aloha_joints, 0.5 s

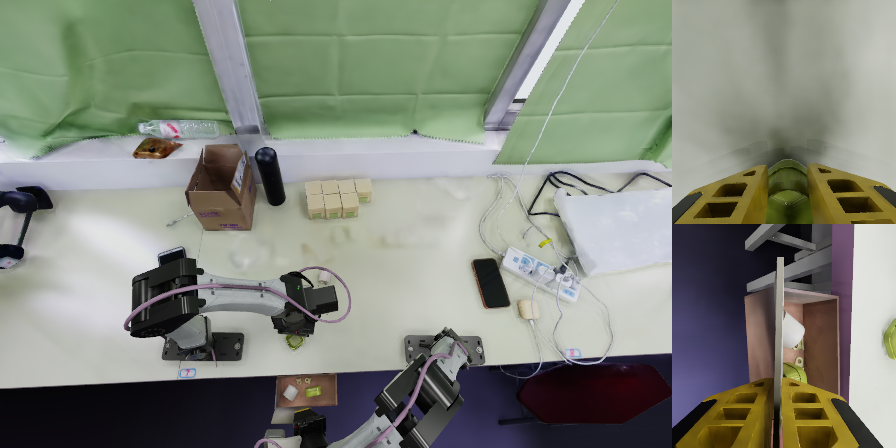R joints 129 125 81 -50 41 31, -157 51 21, 53 38 -76, 81 4 59, 4. L joints -76 93 49 -48 4 -71, 47 75 25, -8 4 -100, -8 -100 -3, 22. Camera -139 -20 967, 47 -1 -88, 1 -100 1
[-1.329, 1.630, 0.847, -0.842, 0.063, -1.246, 0.23, 2.259, 2.181, 1.420, -0.865, 0.711, 0.538, 0.05]

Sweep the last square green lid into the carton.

[-1.760, 1.581, 0.797, -0.785, 0.065, -1.743, 0.24, 2.259, 2.181, 1.420, -0.865, 0.711, 0.538, 0.00]
